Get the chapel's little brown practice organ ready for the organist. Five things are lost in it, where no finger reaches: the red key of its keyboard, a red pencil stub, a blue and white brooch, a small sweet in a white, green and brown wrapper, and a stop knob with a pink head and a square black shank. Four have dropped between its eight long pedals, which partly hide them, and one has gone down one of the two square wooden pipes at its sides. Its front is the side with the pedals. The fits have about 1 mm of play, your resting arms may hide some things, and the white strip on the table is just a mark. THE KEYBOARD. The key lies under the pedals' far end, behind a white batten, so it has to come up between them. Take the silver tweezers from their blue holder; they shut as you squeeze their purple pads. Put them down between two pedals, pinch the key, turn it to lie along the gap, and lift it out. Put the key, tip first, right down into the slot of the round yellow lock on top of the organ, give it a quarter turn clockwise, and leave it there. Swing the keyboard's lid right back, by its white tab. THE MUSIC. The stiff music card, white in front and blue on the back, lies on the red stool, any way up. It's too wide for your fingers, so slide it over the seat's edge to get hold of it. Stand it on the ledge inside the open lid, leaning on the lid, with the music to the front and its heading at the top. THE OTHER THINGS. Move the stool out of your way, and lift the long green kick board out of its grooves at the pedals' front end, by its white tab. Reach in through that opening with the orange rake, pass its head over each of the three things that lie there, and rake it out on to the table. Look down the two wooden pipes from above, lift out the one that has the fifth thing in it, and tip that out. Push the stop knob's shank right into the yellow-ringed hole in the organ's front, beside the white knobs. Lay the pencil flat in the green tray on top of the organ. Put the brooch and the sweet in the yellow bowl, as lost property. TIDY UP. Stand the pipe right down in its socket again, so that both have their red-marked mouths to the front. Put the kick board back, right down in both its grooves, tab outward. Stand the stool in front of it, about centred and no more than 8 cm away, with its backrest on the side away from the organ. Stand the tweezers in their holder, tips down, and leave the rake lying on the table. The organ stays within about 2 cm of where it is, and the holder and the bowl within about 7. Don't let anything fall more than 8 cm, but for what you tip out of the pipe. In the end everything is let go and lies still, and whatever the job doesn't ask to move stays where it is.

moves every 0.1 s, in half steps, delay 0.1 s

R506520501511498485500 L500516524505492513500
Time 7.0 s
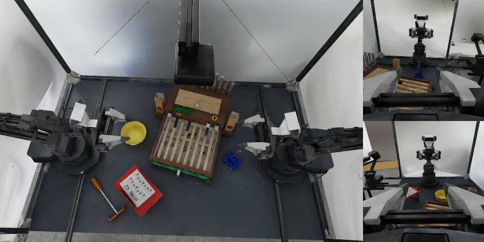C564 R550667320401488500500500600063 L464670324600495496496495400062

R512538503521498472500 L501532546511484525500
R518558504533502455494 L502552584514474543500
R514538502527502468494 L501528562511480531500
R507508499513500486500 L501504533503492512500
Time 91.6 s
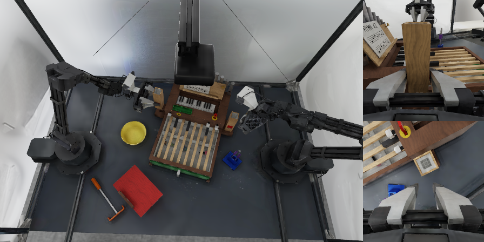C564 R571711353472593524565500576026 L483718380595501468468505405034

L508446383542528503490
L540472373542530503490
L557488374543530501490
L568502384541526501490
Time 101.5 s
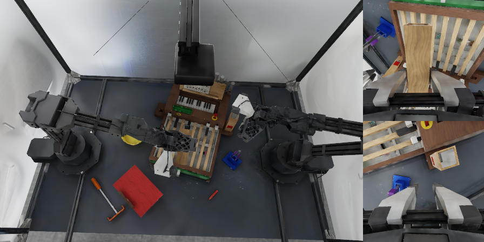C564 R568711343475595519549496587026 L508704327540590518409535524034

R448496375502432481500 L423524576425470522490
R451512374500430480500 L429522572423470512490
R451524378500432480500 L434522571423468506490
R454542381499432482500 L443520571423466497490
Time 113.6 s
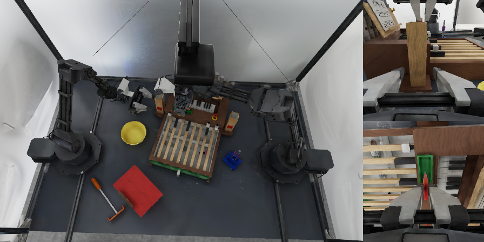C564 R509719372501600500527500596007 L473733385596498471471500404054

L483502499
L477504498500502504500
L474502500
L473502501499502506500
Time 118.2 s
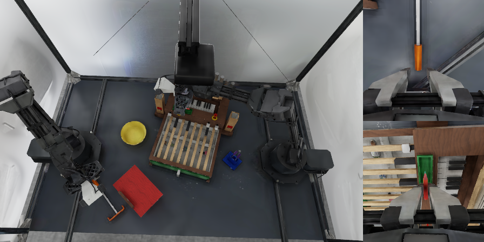C564 R509719373500600500527500596007 L412741295500600500426500433030

R503522499 L514546493
R505526498 L511548496
R506522496 L506542501
R506516496 L502536505
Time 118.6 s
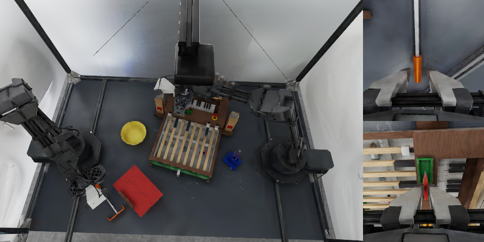C564 R508720373499600501527499596007 L414748292500600500425500434030

R506514496500500496514 L497522512
R507514499500500496514 L496512514
R506514496497500497510 L495508517
R503510497 L495506515
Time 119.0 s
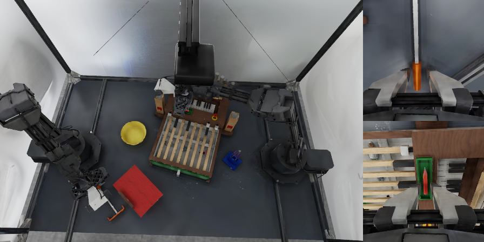C564 R509721373499600501527499596018 L414751291500600499425500434030

R503508499 L493506516
R503508499 L494504515
R501506498 L495504511502500501470
R501504498 L497502507500500500470
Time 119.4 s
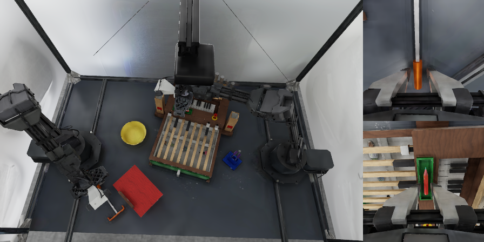C564 R509722373500600500527500596018 L414751293500600500425500434023

L500500504501500498484
L499500502500500500486
L500500500500500500486
L500500500500500500486
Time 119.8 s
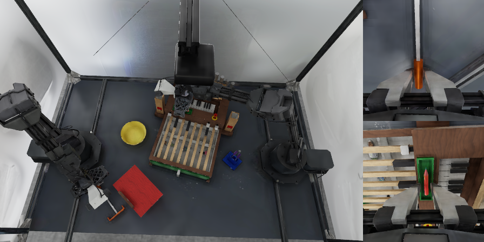C564 R509722372500600500527500596019 L414751293500600500425500434015

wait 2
R502484501
R500468500
R497456501
R492446503
R482452486490496513500 L499468502
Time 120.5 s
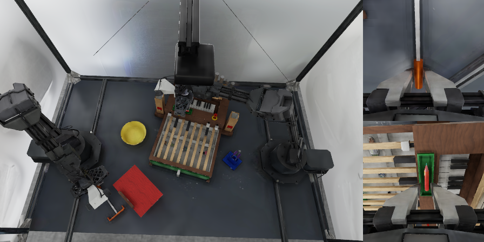C564 R510720372503600499527500596019 L414751293500600500425500434015

R472462464475490522500 L500434500
R460460441457486534500 L501398498
R452458424445482541500 L504376491
R448454414441480546507 L507364490
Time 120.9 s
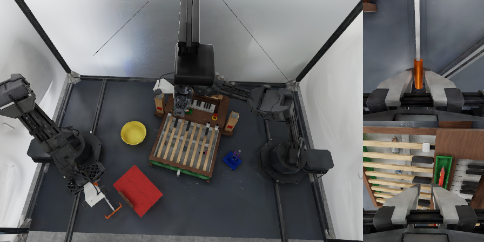C564 R506717365493598479520522596019 L413740295499600502425501434015

R449456412439480545507 L507362490
R449460408436480542506 L518362493500502496490
R451468407434480541500 L529362499505502493490
R454474406433480538500 L552368510516502489490
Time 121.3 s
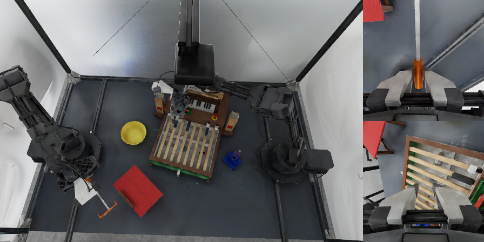C564 R497711350474579444497557582026 L414718295499600503425502434015

R453474407432478540500 L572374521525502487490
R455474408433478538506 L590388529539504480490
R455472404432478540506 L603398534550504476490
R454466401437478540505 L605424535560506472490
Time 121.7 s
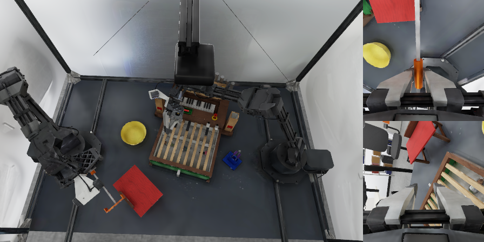C564 R490709336469544416473581552030 L426699300507597522424520438015

R455464399442478538500 L603448534568504469490
R463472410462486527500 L596472531574506465490
R472480420480492515500 L589484526577508464490
R480482450493496510500 L586492523577508464490
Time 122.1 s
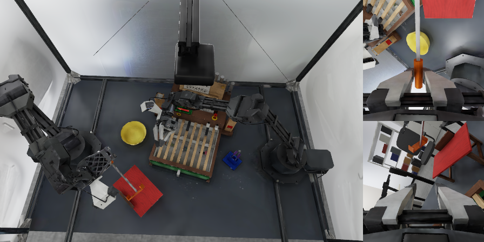C564 R484707320473513404456586524033 L442693307523577560428555457015

R490484474497498507500 L583498525577508464490
R494484493499500508500 L578500526579508465490
R495484496499500508500 L578500526579508465490
R497484497499500506500 L568498525568506469490
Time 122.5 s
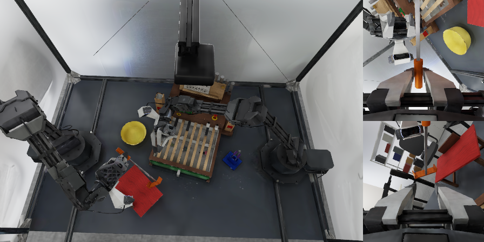C564 R482706316474511404454586522033 L456695312538536585440580493015

R496484498498500505500 L558496521558506473490
R497486497 L535492511535504480490
R497488497 L516490503516502488490
R500492496 L505488498506502492490
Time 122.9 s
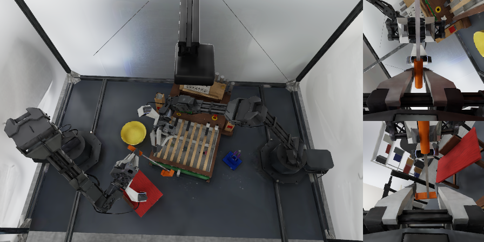C564 R482705316474510404453586521033 L464696316542505590449584519015

R501496498 L502490496502500495490
R501496498 L502490496501500494490
L501490498501500494490
L501492498
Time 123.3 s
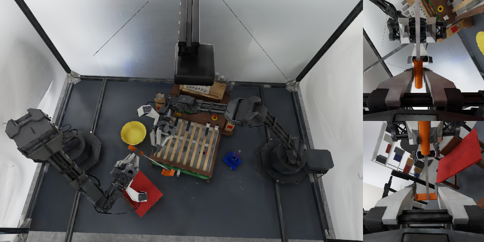C564 R482705316474509404452585521033 L465695316543503590450584521015

L501494498
L501496498
L502496496
L501496498
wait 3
R496502485
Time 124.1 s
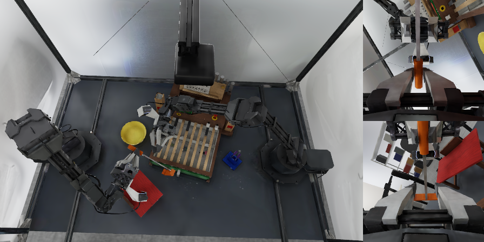C564 R482705316474509404452585521033 L465695316543502590451585521015

R493500471
R492500473
R495502472
R494504478
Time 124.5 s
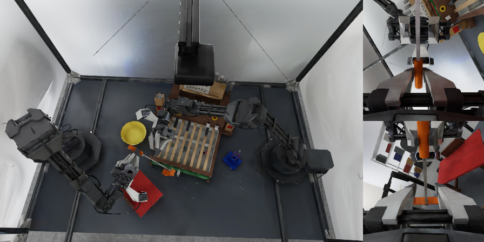C564 R481705312475509404452585521033 L465695315543502590451585521015

R495504481
R495502481
R499504487
R499504487
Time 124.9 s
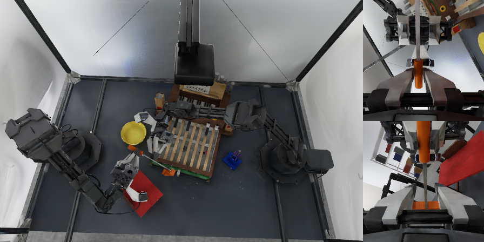C564 R479705308474509404452585521033 L465695315543502590452585521015

R499504488
R497506486
R500506485
R500504489
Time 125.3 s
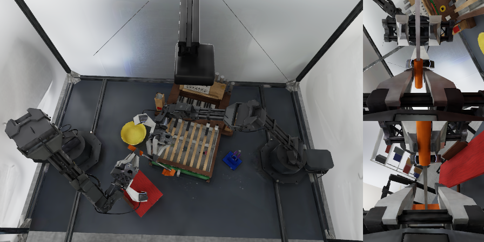C564 R479705306474509404452585521033 L465695315543502590452585521015

R502506496
R502506501501502498467
R502504501501502498467
R502504501500502500481
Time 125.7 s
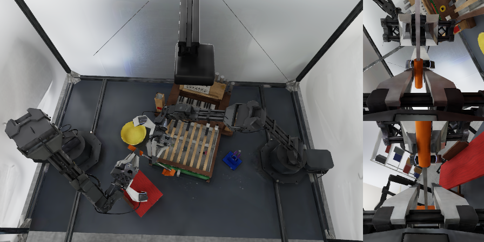C564 R478705305474509404452585521013 L465695315543502590452585521015

R504504502
hold
R504504502
hold
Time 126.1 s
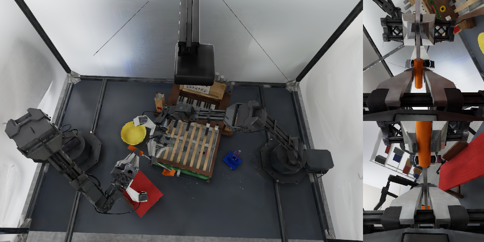C564 R479705305474509404451585522006 L465695315543502590452585521015

hold
hold
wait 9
L500500500500500500516
L500500500500500500516
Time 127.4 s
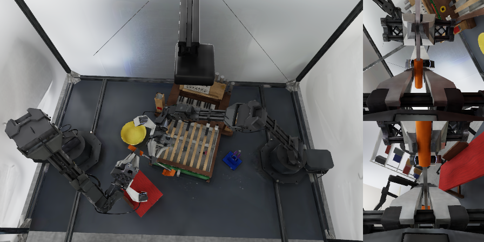C564 R479705305473509404452585522006 L465695315543502590452585521016

L500500500500500500513
R495496502
R495496502 L503502497
R496496500
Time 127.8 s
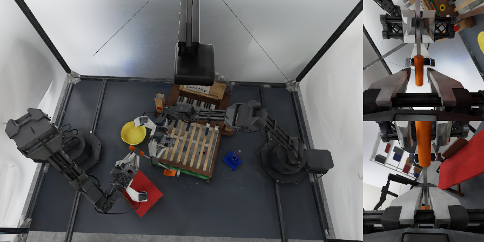C564 R479706305474510404452585522006 L464694316542502591451585520030

R496496500
R496496500 L492500474
R497498501 L478500451
L471508431482502505500
L470518428462500512500
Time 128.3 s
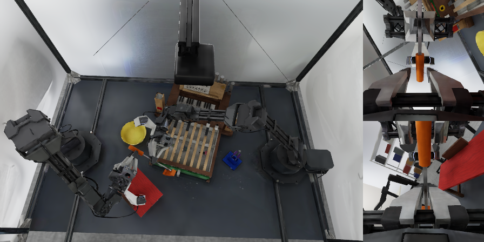C564 R479706305474510404452585521006 L463694313542503591452585520030

R506498522501498498496 L475526437444500517500
R514496548503500497496 L481526444430498520500
R528510536521498477496 L487526446424498519500
R538518512540498459496 L487528446423498521500
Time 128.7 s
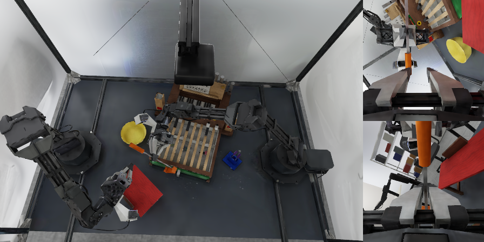C564 R480705307475510404452585521006 L459698301540532586445583495030

R551512479552494451496 L487528446423500521500
R561512455557488449496 L488526449421498520500
R572522446561486450496 L488524447421496520500
R578530442563484451496 L489524445421496520500
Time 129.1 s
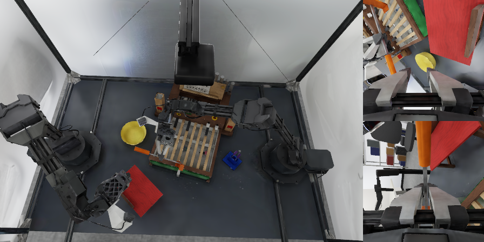C564 R488709308485546412482586548006 L455703291532575558435561456030

R585546446563488451496 L490524443422498518500
R591556446565490452496 L490522443422498518500
R596568446563494456496 L487528446423498521500
R598574445563496460496 L487532446425496522500
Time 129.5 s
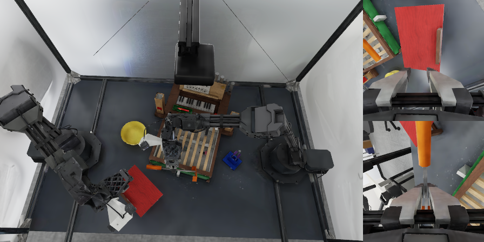C564 R502717298509575435503565576006 L453707282521596517430527434030

R599578443560498467496 L494546458448496514500
R600578441560500472496 L501556472468496508500
R598568431558504482496 L501544483487498505500
R596560426558506488496 L500528491494500504500
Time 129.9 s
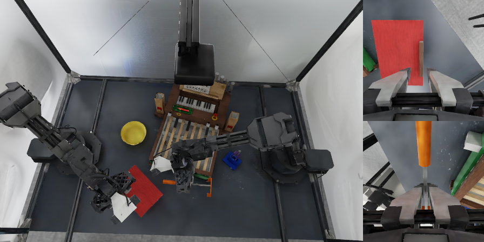C564 R517729287525590464516533593006 L453713276514598489430502428030

R586546420551508498496 L499516497
R578538416549510504496 L500514500
R552548446533504506496 L500514500
R530562476518498504496 L501512498
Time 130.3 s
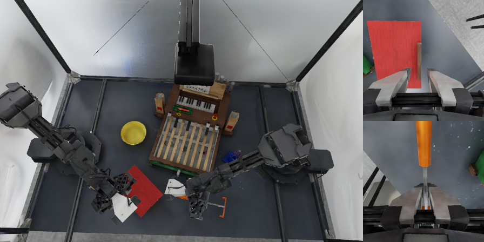C564 R531737272526596488524505597006 L452714276514598488430501428030

R512550503509498500496 L500510500
R509536515508500497496 L500508500
R511526514508500497496
R511522516508500497496
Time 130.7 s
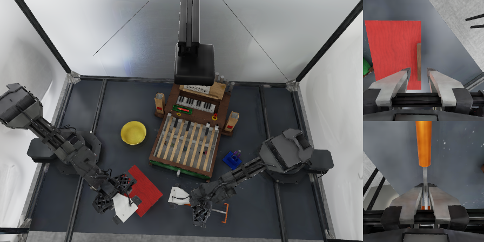C564 R532741269523597491524503597006 L452716276513598487430500428030

R511520514506500496496
R511520516506500496496
R509516510506500496496
R507510505
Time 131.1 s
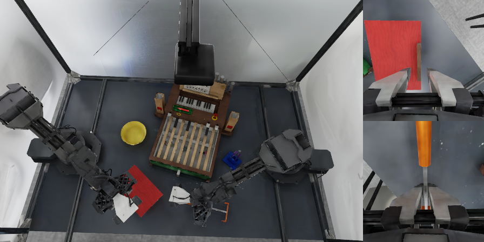C564 R533742270524597493524501597006 L452716276512598487430500428030

R504506502
hold
hold
hold
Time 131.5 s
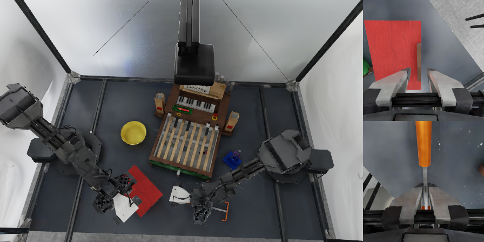C564 R533743270525597494524500597006 L452716276512598487430500428030

hold
R500516500 L501514498
R500532500498498499496 L502526496
R500538500 L503540497
R500532500 L504542495
R498518499 L504542495
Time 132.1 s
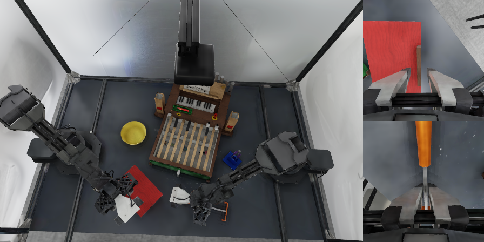C564 R533748270525597495524499597006 L453720275513598487430500428030

R500508500 L504538495
R500502500499500502520 L502524496
R500502500500500500520 L500510500
R500500500500500500515 L498502499
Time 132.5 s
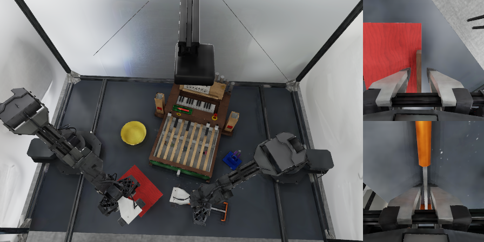C564 R533750270525597494524499597016 L454726274513598487430500428030

hold
L497504501
hold
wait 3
L498500499502500501470
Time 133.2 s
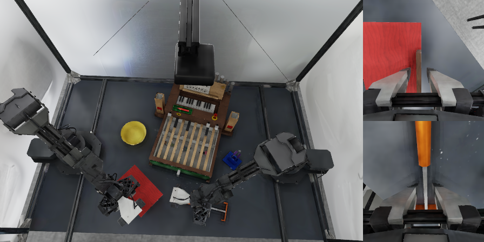C564 R533750270525597494524499597024 L454726275513598487430500428030

L500500500500500500470
L499498497500500500484
L501498498501500498493
L501498498501500498493
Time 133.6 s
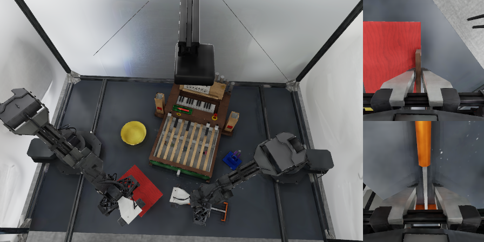C564 R533750270525597494524499597024 L454726275512598488430500428008

L501498498500500500493
hold
hold
R498472499
R498446499
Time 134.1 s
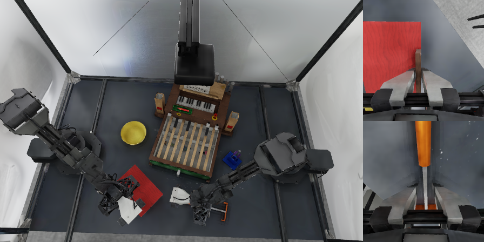C564 R534750271525597495524499597024 L454726275512598488430500428008

R491424526496484505500
R485414554493472510500
R472426575492454514500
R466442583493442516500
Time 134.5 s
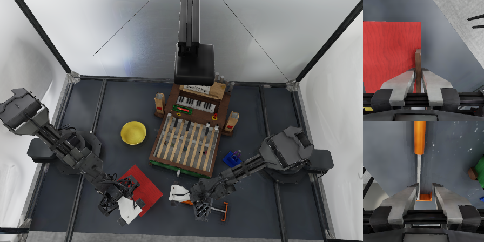C564 R532740276524597495511502599024 L454726275512598488430500428008

R459462574493434516505 L498480499
R455470563491432516505 L498460499
R446474553490432518500 L469458495499512497493
R443474549490432518500 L441462490495524496493
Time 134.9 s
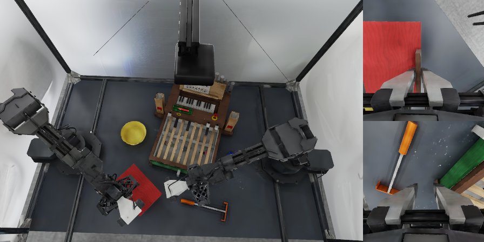C564 R525735289517598499469507595029 L452724275510599489430500429008

R439476545491430520500 L410476487495536496493
R437482544491430520500 L392492492498540499493
R437488540490432518500 L387498494498542499493
R436494535490432518500 L388502497500542500493
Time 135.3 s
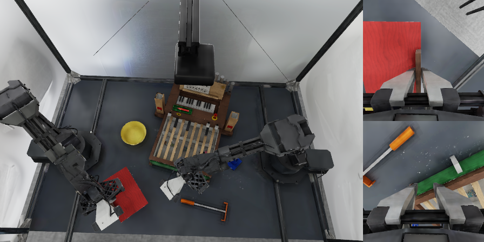C564 R516731297507600498429506570029 L437721272509599486417500445008

R437500534491432516500 L391502496500540500493
R436500531488432517500 L389502495500542500493
R454520519493454512500 L391502496500540500493
R472540509494478508500 L394502497498540499493
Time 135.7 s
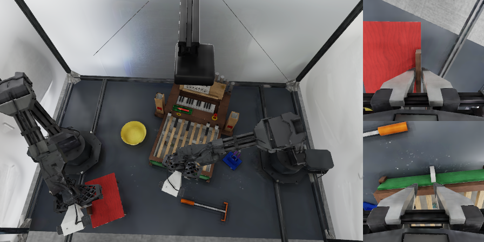C564 R506732304499600494406501534029 L418720270505599484405500469008

R487534501497492503500 L423516501500528500493
R496516494 L453526503500516500493
R502506496 L482530505
R502504496 L496532505
